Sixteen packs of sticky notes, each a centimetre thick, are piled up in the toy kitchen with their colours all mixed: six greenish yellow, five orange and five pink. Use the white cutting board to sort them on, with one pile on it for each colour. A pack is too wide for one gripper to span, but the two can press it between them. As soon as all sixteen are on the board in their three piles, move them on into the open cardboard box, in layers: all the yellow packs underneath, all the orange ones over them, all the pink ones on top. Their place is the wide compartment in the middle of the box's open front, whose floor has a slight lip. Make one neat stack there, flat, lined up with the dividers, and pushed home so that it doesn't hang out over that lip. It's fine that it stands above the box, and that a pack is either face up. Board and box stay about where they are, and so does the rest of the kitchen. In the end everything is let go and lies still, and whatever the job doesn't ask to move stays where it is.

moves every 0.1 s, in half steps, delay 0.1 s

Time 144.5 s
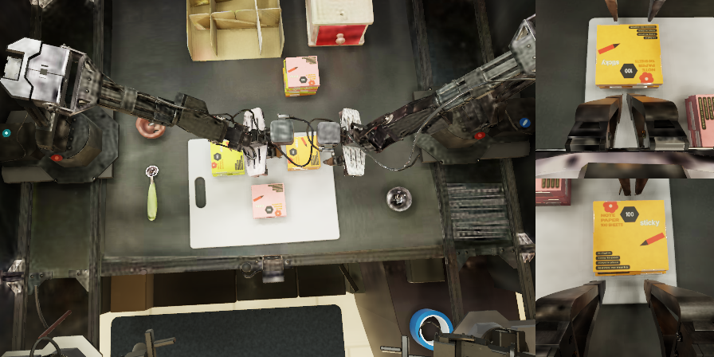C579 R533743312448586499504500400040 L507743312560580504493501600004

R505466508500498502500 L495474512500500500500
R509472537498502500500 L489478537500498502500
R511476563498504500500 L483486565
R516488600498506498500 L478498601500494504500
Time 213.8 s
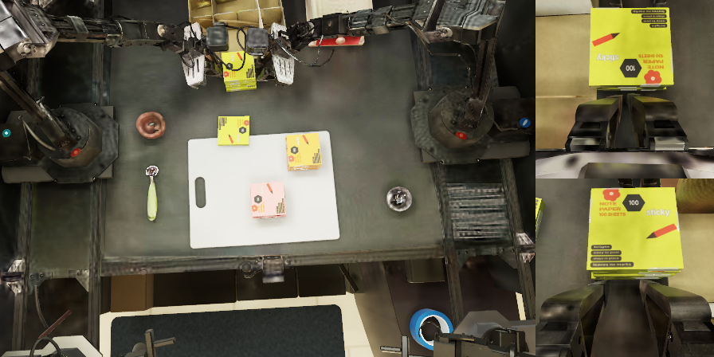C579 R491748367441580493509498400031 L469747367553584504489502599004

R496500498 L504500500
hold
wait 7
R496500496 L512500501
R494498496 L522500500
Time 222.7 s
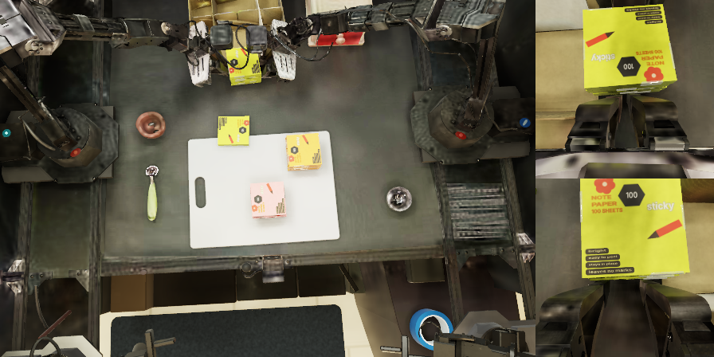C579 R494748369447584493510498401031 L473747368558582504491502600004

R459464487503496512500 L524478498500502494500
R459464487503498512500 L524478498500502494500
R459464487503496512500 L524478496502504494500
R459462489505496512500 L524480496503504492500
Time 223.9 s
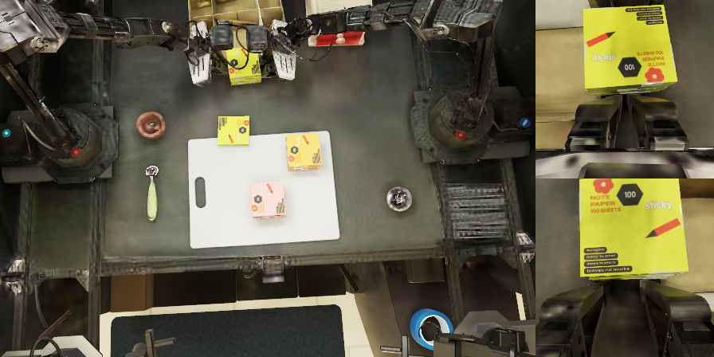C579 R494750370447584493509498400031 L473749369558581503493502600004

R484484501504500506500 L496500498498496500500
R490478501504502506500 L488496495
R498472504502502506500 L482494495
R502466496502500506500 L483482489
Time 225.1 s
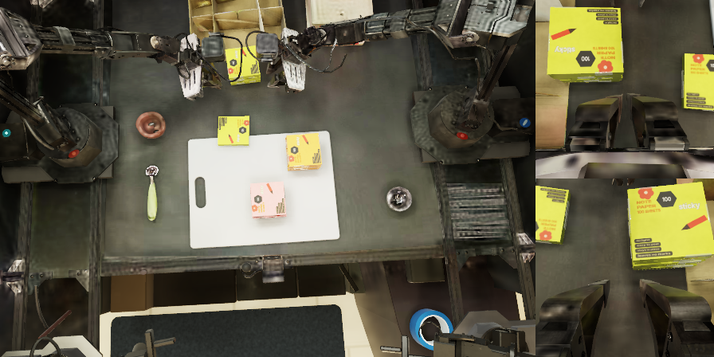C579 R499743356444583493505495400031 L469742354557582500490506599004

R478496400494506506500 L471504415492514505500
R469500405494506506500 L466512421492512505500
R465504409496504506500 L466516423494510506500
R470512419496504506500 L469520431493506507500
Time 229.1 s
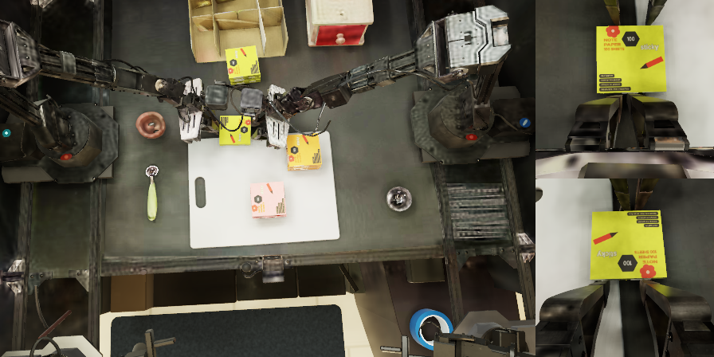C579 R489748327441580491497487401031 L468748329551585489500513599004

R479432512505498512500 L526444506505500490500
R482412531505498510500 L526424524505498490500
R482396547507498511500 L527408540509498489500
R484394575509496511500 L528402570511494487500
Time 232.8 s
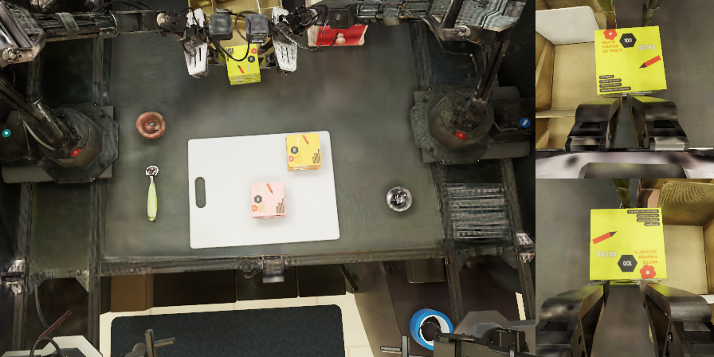C579 R493737370444583496511502401031 L472736370555583506492498600004

R508492501500502502500 L492494499
R516482503500504504500 L486488499
R524478506 L476482498
R528476506 L470480498
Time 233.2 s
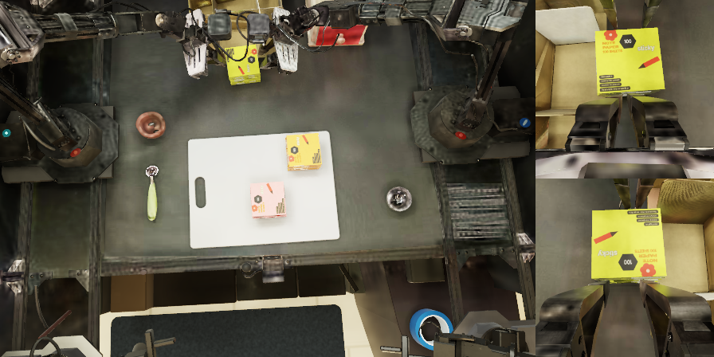C579 R494736370443582496510502401031 L471735369556583506491498600004

R527488484498506496509 L472484470498494498500
R525498464497510492509 L477490442496494500500
R523506438497516486505 L475492410494494500500
R519508417497518484500 L473492387494496500500
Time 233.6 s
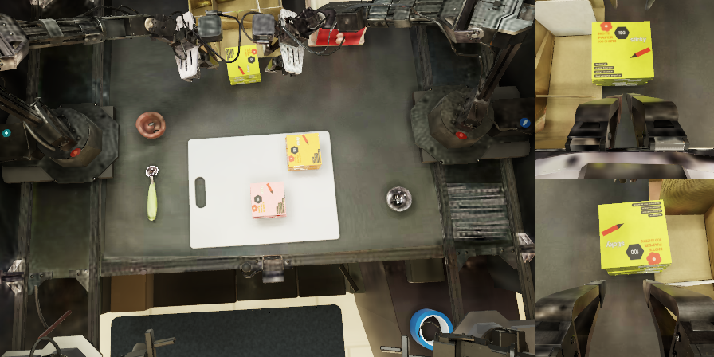C579 R498736365447585498502499400039 L467733362556583507487500599004

R506512428499532486500 L466492397
R494512449501542490500 L460494417
R483510467503562492500 L451498432
R474508474505574492500 L447498440
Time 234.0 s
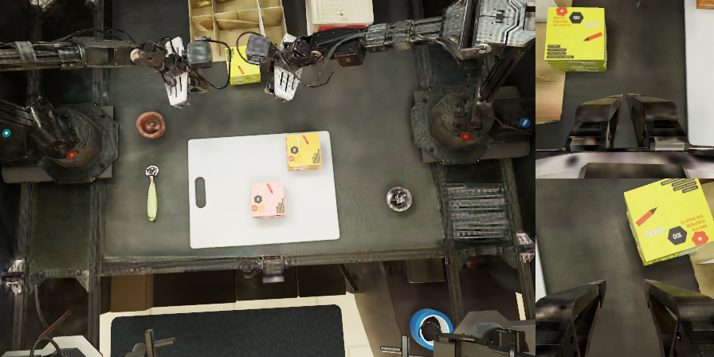C579 R498738354456589510472496404039 L461732347556583506486502599004

R465508481505582492500 L444500445
R465506489505584492500 L444502449500502502500
R463514505503594492500 L449504456
R463518515499602492500 L453506460
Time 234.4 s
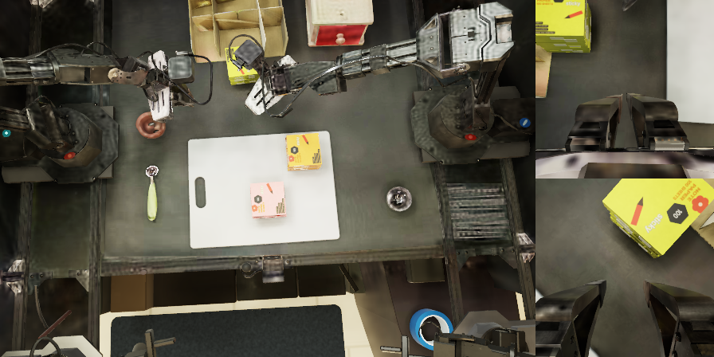C579 R492741350472591531424499435039 L452730339556583506486502599004

R466526521496594494500 L461506467
R472528526494584494500 L466508469
R480526526494556496500 L472510474
R489520531496534498500 L474510476
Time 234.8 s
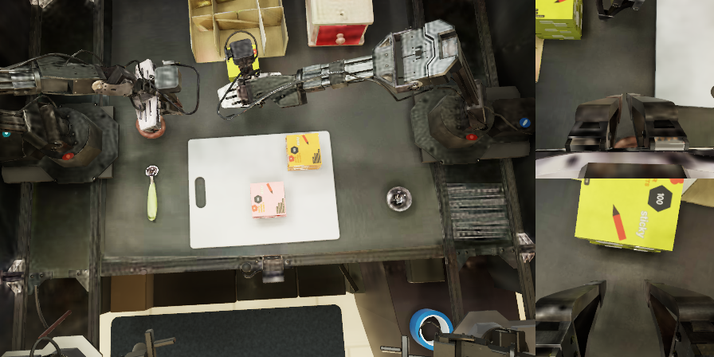C579 R486746351494593537402502480039 L447730334556583506487501599004

R493516534496518500500 L479508482
R497518534498512500500 L487502487
R500508528500508500500 L491504491
R500500520 L493506493
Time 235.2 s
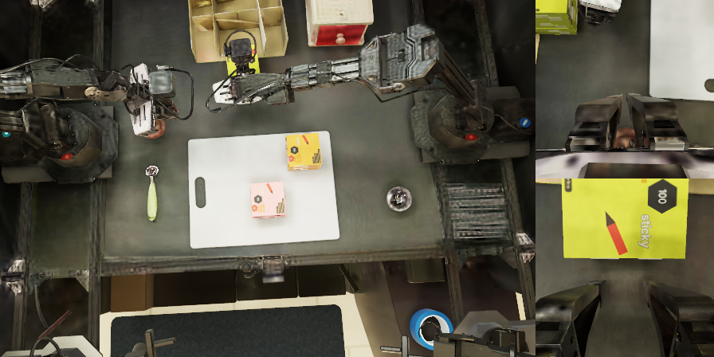C579 R485750354497593536401502487039 L445730332556583506487501599004

R499494514 L494508496
R501496514 L496510496
R501494514 L496510496
R501494512 L494508498
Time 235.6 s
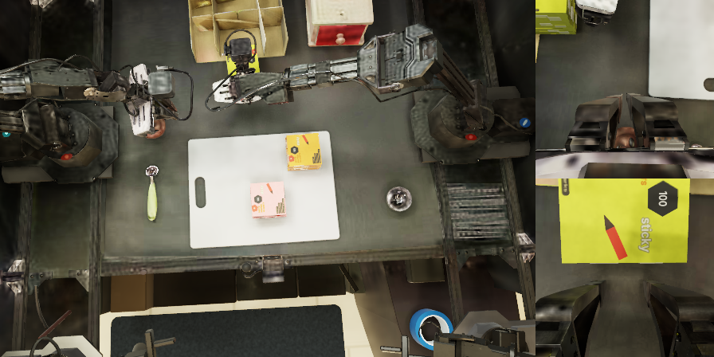C579 R485750354498593536401502488039 L445729332556583506487501599004

R499492510 L496506498
R500496504 L498506498
R498496502 L498504500
R498496500
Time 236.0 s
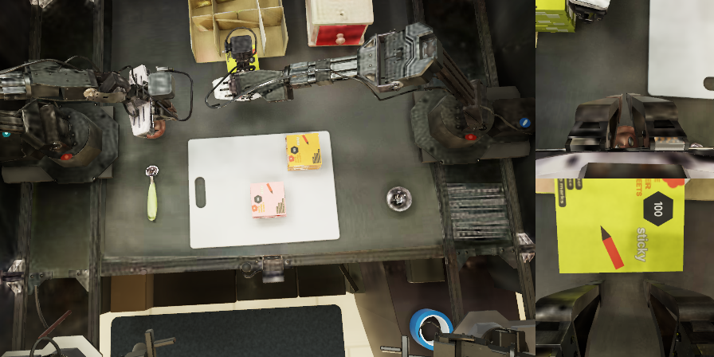C579 R485750356498593536401502488039 L445730332555583506487501599004

R498496500
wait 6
R499502512
R500506522498502500500
R499506536
R497506544
R496508552
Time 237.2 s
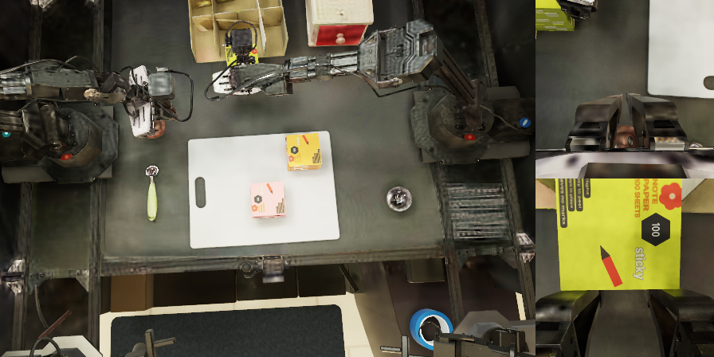C579 R484749360497593535401501489039 L445730331555583506487501599004

R495510560
R499510568
R501508568
R499508566
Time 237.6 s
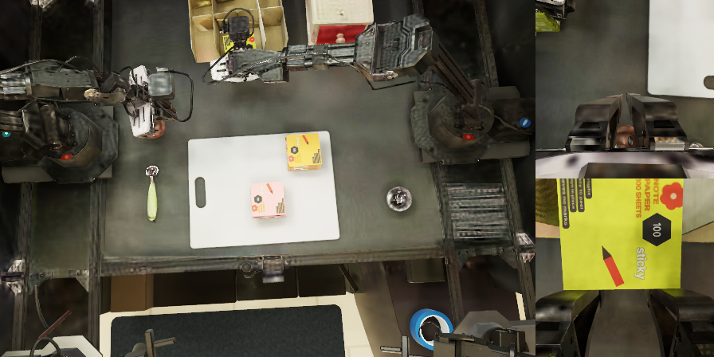C579 R483749369497594535401501489039 L445730331555583506487501599004

R499508562
R500508552
R501510542
R502512530
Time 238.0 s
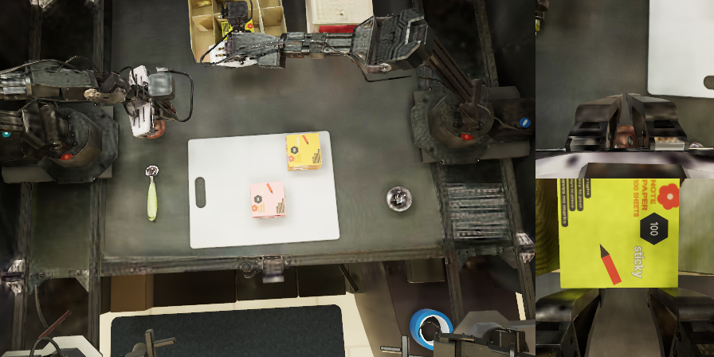C579 R482748377497594535401501489039 L445730331555583506487501599004

R504512524
R505510516
R505510512
R505510510
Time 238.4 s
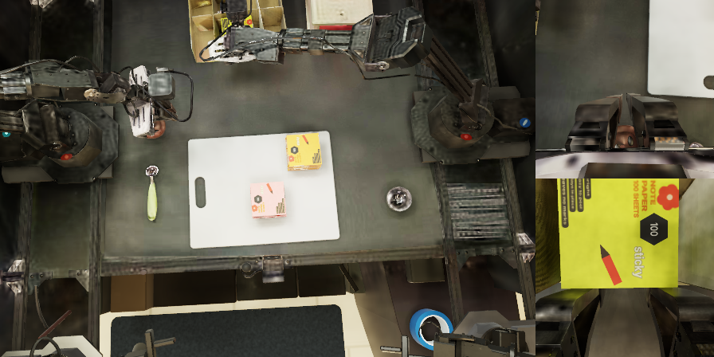C579 R482748379497594535401501489039 L445730331555583506487501599004

R505512510
R505510508
R505508508
R505504510
R505504510
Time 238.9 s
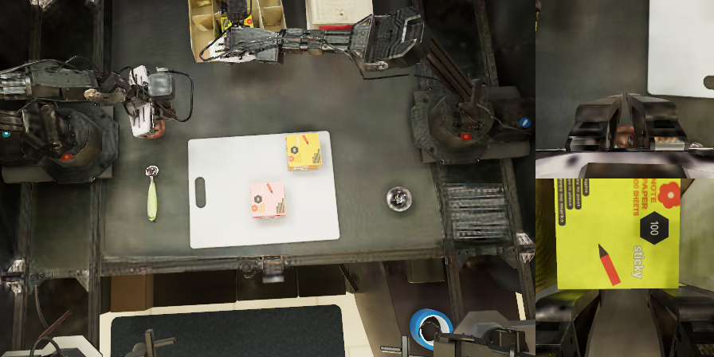C579 R482749379498594535401502489039 L445730331555583506487501599004

R502502504
hold
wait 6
R502488480502498502500 L502498500
R503474460 L504498500
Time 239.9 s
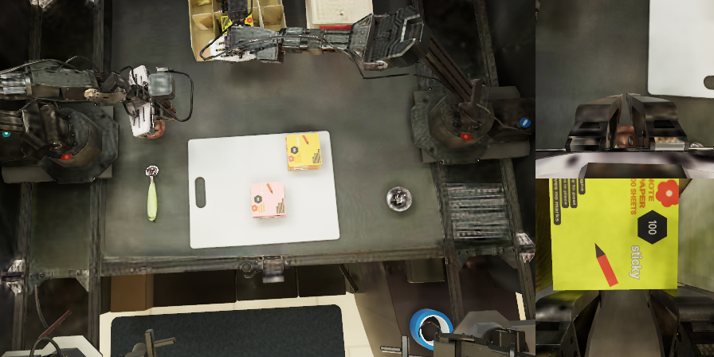C579 R482750380498594535401502489039 L445730332555583506487501599004

R507458432 L514496501500500498500
R506444404 L528490502500502494500
R519446383502486504500 L546488504502502494500
R536450378504474502500 L560486503503504492500
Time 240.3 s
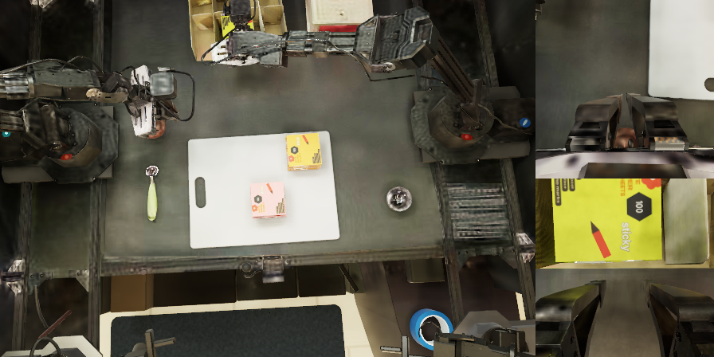C579 R485744371498593536401502490039 L447730332556583506486501599004

R567456385508454503500 L574488498501506492500
R593460391512438503500 L587486497501506492500
R613464393513420507500 L596484498501506490500
R627472392513410507500 L603484496501506490500
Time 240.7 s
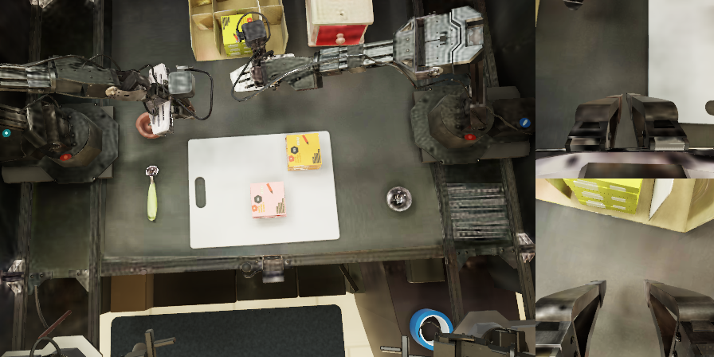C579 R499737356484590540409502459039 L459730332558581505489502599004

R633480394511406507500 L605484494501506490500
R636486399509404507500 L605484492501506490500
R624496400506412506500 L601484490503506492500
R612504399502420504500 L597482490503506492500
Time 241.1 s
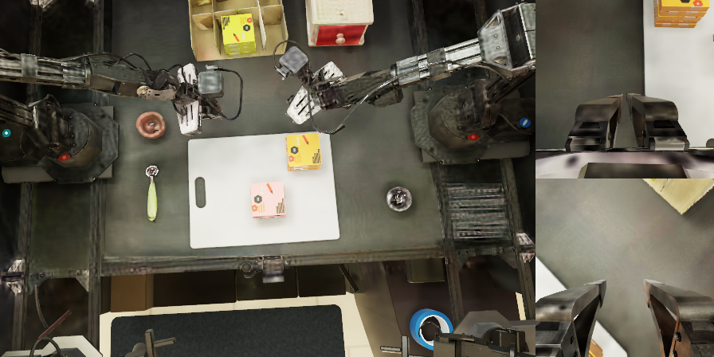C579 R520732341459586529444502417039 L476730332561579504491502600004

R597518395500428500500 L597488470500504494500
R587526391498434496500 L598492450500502494500
R579538392496440494500 L601500418502506494500
R575546394496444494500 L602506400504508494500
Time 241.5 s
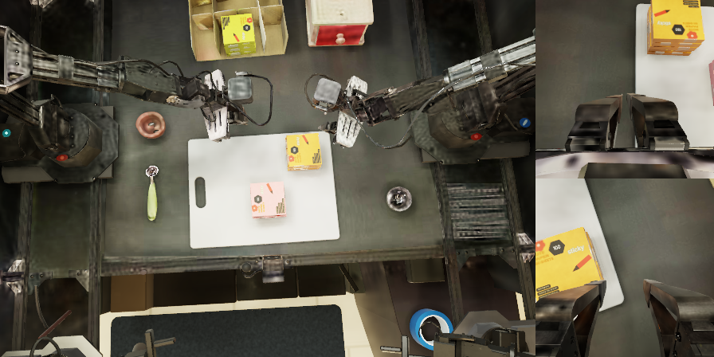C579 R533732325449585511482502402039 L491732326561579504489503599004

R563552413496456494500 L586508407504508494500
R554556432499466492500 L566512423504508494500
R537556461501480492500 L534520457504508496500
R530560478501490492500 L512528481504506498500
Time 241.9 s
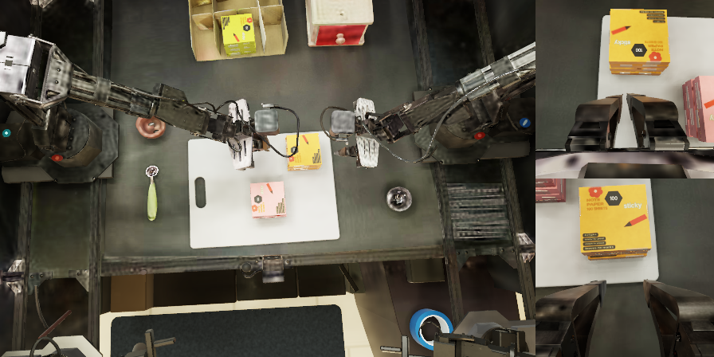C579 R540738314448586500503501400039 L501738313560580504491502600004

R525562490501494492500 L505528490
R525562490501494492500 L502530494
R527558492503494492500 L499526492
R527550494503494492500 L498520494
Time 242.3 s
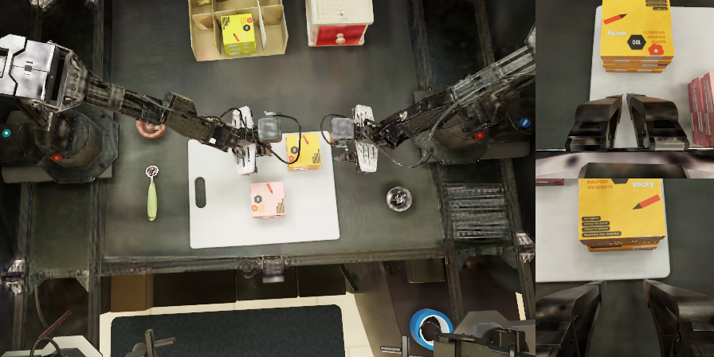C579 R540745314448586500502500400039 L502744314561579505490501600004

R501538488502492494500 L525504494
R473524484500492496500 L550488496502504494500
R469518485500494496500 L556482496501500492500
R477520492 L550482496499500492500
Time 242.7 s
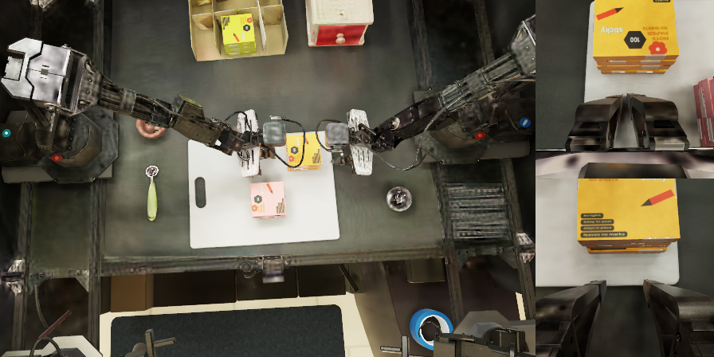C579 R536748313448586498505501400039 L506747313561579505492500600004

R483510491498500500500 L530494498500500496500
R485500491498500502500 L518502499500500500500
R495500492 L508504503
R503506492
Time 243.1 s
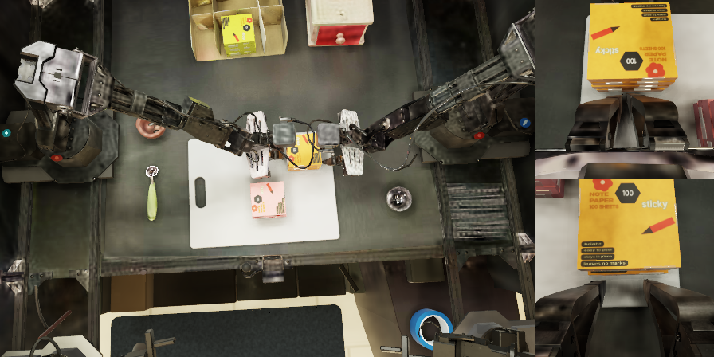C579 R532747313446584498505501400039 L510748313562579504492501600004

R506508494
R509510493
R509510493
R510510495
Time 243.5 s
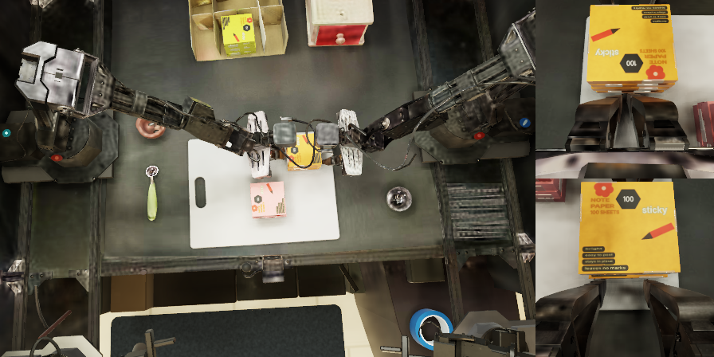C579 R532747313446584498505501400039 L510748313562579504492501600004

R508510495
R506508494
R506506494
R504504494
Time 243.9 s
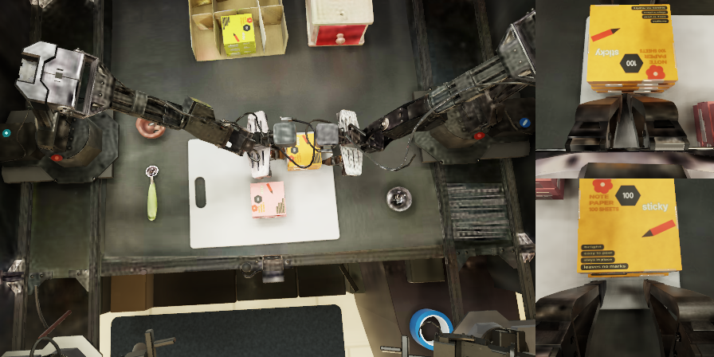C579 R532748312447585498505501400039 L510748313562579504492501600004

R504504496
R504502498
hold
R504502502
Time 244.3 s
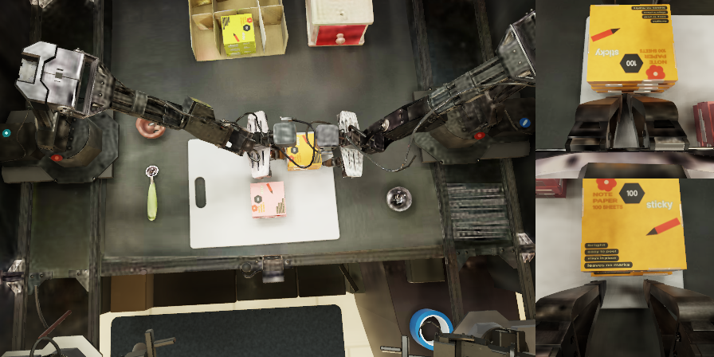C579 R533748312448585498505500400039 L510748313562579504492501600004

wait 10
R484498499 L502498502
R470498500 L500498504
R468496499498502502500 L506492502500500498500
R470490500496506506500 L510490505500500496500
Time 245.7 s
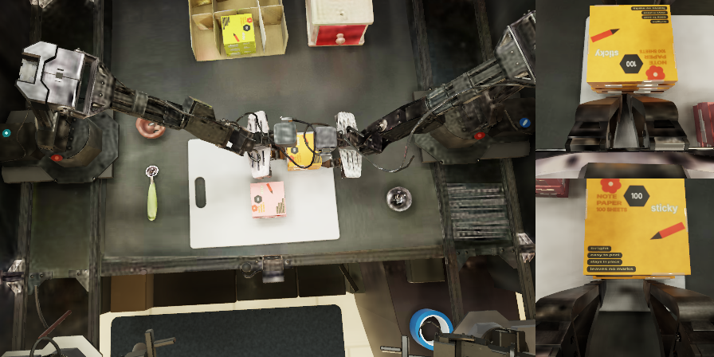C579 R531748311448586497506501400039 L510748313561579504492501600004

R476484504498504506500 L524460504501500488500
R480478504500502506500 L538432505499500482500
R474468502499500508500 L536426505499500482500
R466456499497502510500 L532422507499500484500
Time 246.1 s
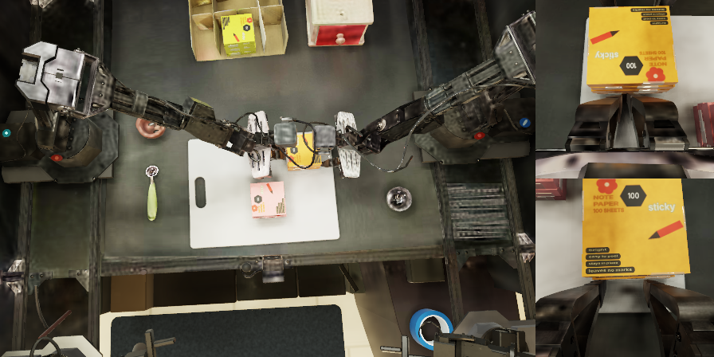C579 R532748312449586498505501400039 L511747313562579504492501600004

R459438505495502512500 L519412514499500486500
R455422512493502513500 L508404523499498488500
R445408532493504515500 L501390540497496488500
R438400547493506515500 L492386556497496488500
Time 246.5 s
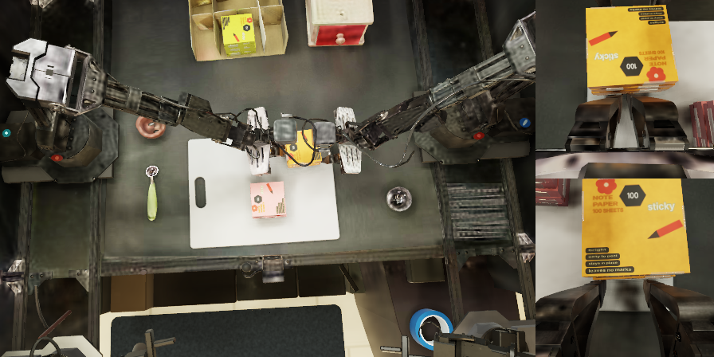C579 R530742314449586497509502400039 L509741315561579504494500600004

R430396569493508517500 L482384575497494488500
R423394582493508517500 L477386586499492488500
R416406598495506518500 L466396600499492488500
R413418609495506516500 L461406609501494488500
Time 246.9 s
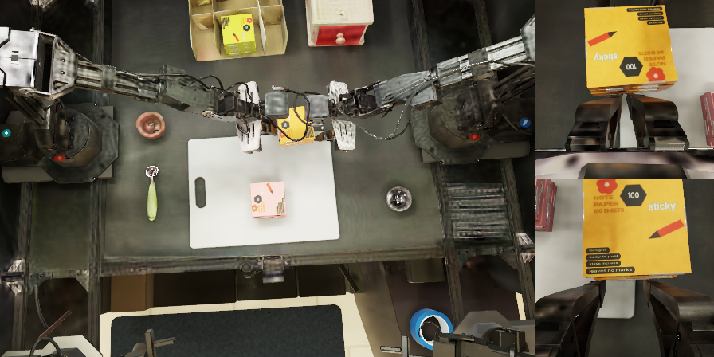C579 R523731327448585496510502401039 L502730327559580504493500600004

R408434619497504518500 L454426619501494490500
R404448623497504518500 L452444621501494492500
R402458623497502516500 L452454619499494492500
R400460618497502516500 L450462618500496494500
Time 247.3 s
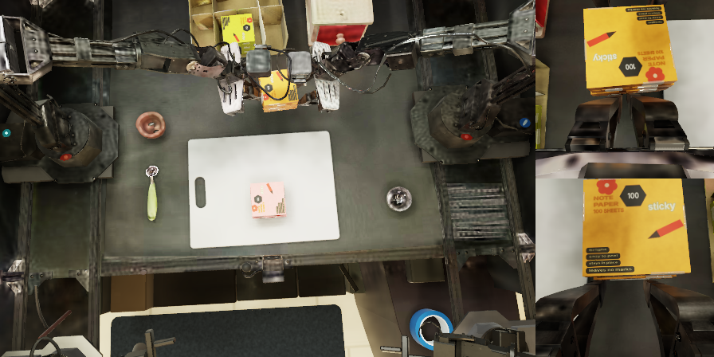C579 R513727348446584495511501401039 L492726348558582504493500600004

R403460613499502516500 L459464617501496492500
R403460605499500516500 L465466614500496494500
R406460593501496516500 L472464604500496494500
R411460585501496516500 L478464595503498492500
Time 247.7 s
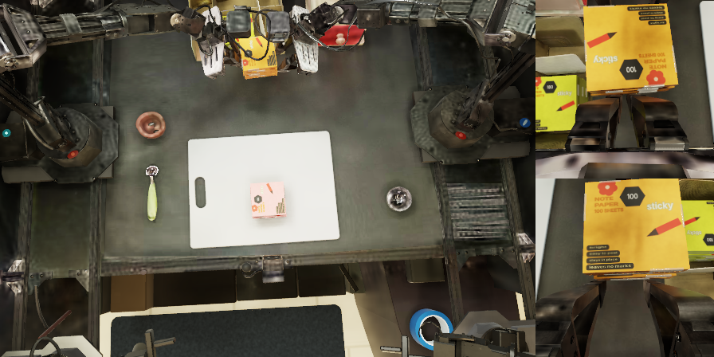C579 R502727369444583494511500401039 L481726369555583504491501600004

R416458570501496516500 L485462583503500492500
R421458558501496516500 L494460574503500490500
R427458540501496514500 L502464556503500490500
R433460531501494514500 L508464545505500490500
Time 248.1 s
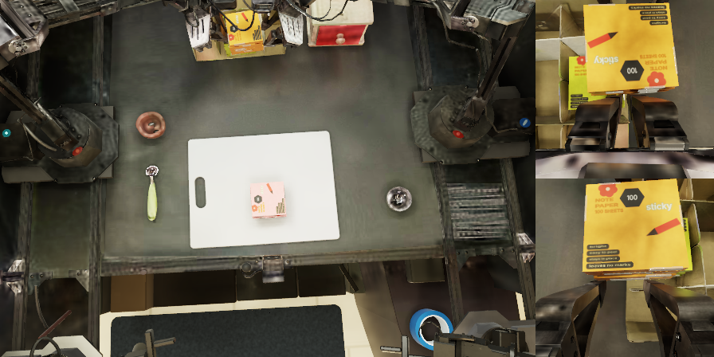C579 R494727383443582493511500401039 L473727383554584504490501600004

R439464513501494514500 L518468529505502490500
R443468506501494514500 L522470522505504490500
R448470494501496514500 L525476510503504490500
R453472488501496512500 L526484500503502490500
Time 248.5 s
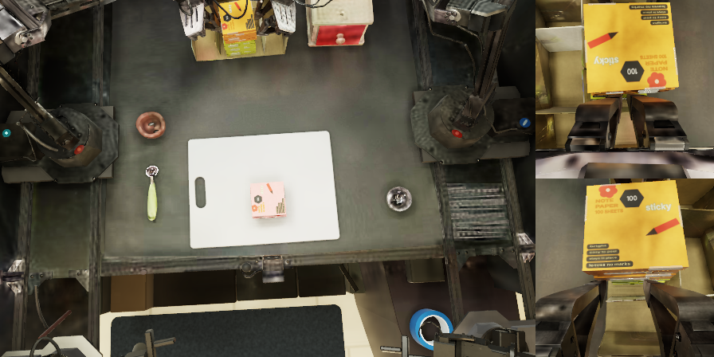C579 R491728389442581492512499401039 L470728388553585504490501599004

R457470483501496512500 L531480494503502490500
R460468479501496512500 L531476490503502490500
R462466475501496512500 L531474486503502490500
R460464475501496512500 L533472489503502490500
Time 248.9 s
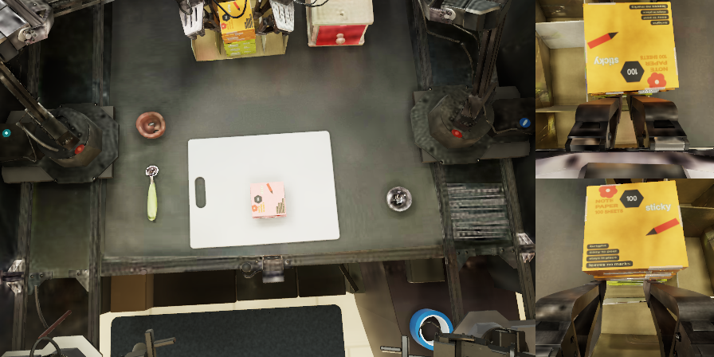C579 R491730390442581492512499401039 L469730389553585504490501599004

R460462475501496512500 L533470489503502490500
R460462475501496512500 L531472486503502490500
R460462475501496512500 L533470487503502490500
R460460475503496512500 L533472485503504490500
R460462475501496512500 L533470487503504490500
R460462477501496512500 L533470487503502490500
R460460475501496512500 L531472484503502490500
R462470475501496512500 L535472491503504490500
R464480477501498510500 L538472499505506488500
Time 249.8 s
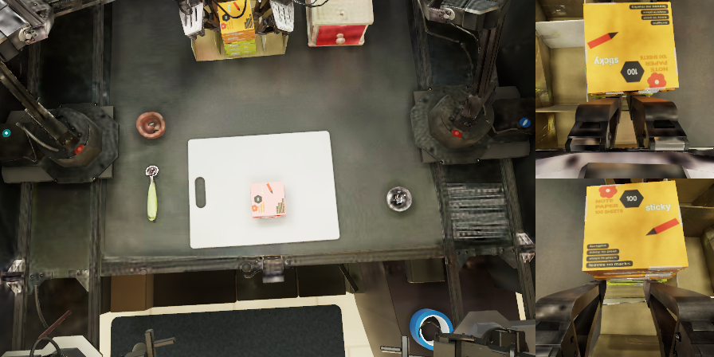C579 R491730390442581492512499401039 L469730389553585504490501599004

R464484477499500510500 L538474501505506488500
R466488477499500510500 L540474501505506488500
R466488475499498510500 L540470501505506488500
R466486479499500510500 L540470501505506488500
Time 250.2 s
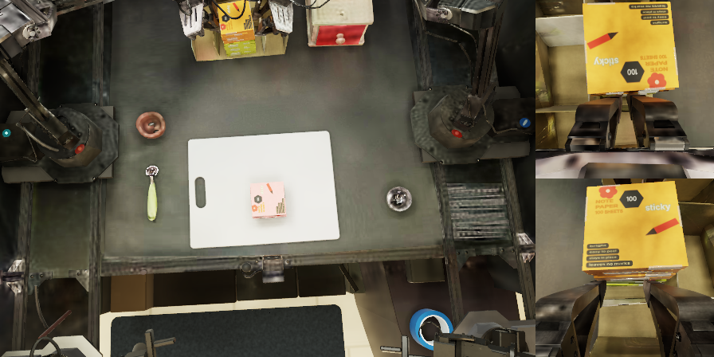C579 R490732391442581493511499401039 L469732391553585503492501600004

R466482477499498510500 L542466499505506488500
R468478477501498510500 L542462497505504488500
R481484488499500508500 L530466502503500490500
R492488499498504506500 L517472507503498490500
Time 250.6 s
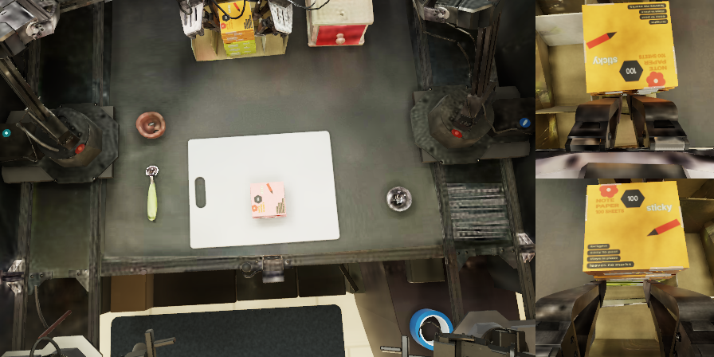C579 R490734391442581494510499400039 L469733391553585503493501600004

R498470504500504506500 L504466504503496492500
R507452511503504508500 L492460503503496492500
R517442509503504508500 L480452500502498494500
R527434512502504506500 L470450498
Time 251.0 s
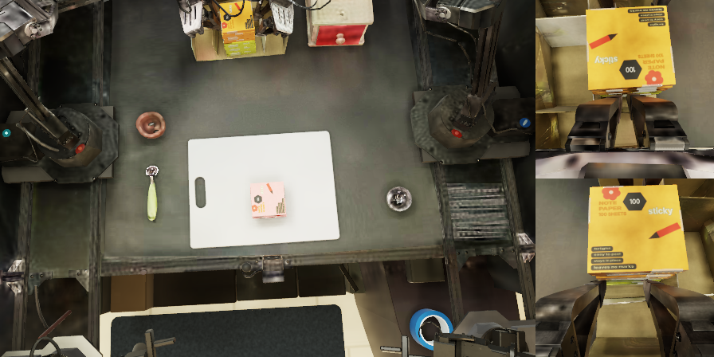C579 R491732391441580494509499400039 L468731392554584503491502600004

R517430513501502508500 L480442502504500494500
R505428518503504508500 L498434506507500493500
R504432500504504506500 L505432488506500494500
R509432483502504504500 L508428473
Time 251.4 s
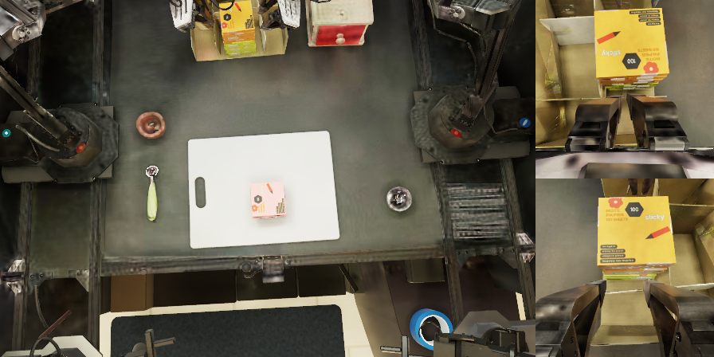C579 R494725391440580494509499400039 L465725392555584504491502600004

R513442457 L512440447502500496500
R516460429 L516458419
R518474399 L521478387
R524482379500500502500 L524482372502504494500
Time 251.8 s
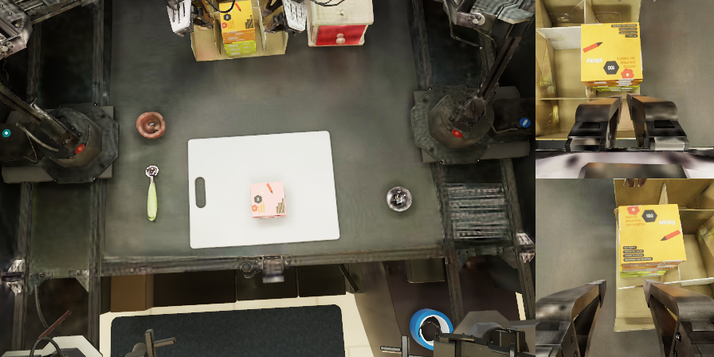C579 R497720381440580495508499400039 L466720381554584504489502599004

R529484362 L526488354502504494500
R532488352 L527488342502504496500
R535490338502502502500 L527490332500504496500
R537492332 L528488326502506494500
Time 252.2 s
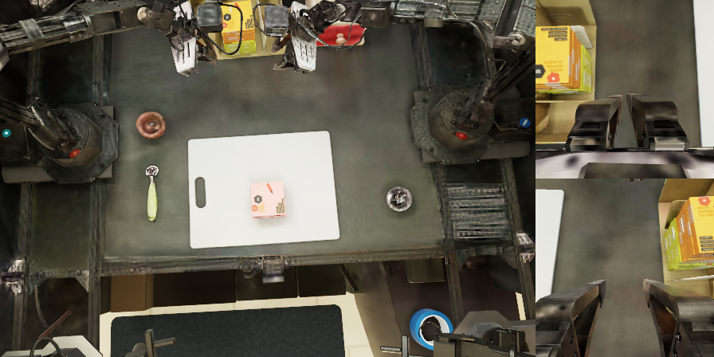C579 R503720359441581495507498400039 L469720359555584504489502599004

R536492326 L528488324502506494500
R538492326502496502500 L526490322504508494500
R537506332502496500500 L526502328504508494500
R537522338504496500500 L525514335504510496500
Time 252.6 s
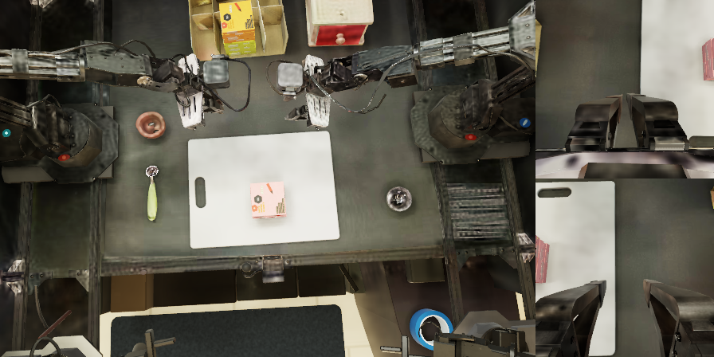C579 R510721328443582496504497400039 L474720329555583504488504599004

R532540354506494500500 L526528348504510494500
R531550366506492500500 L527538358504508494500
R525560386506494500500 L526544374504508494500
R524564398506496500500 L525550386504510494500
